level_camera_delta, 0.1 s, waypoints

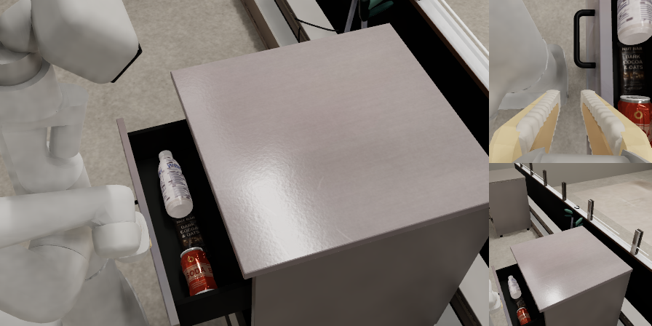R -245 1120 668, -13 91 40, 95 0 31, 22. Camera 1018, 0 78 62, 100 0 0

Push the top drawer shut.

R495510495502500500499
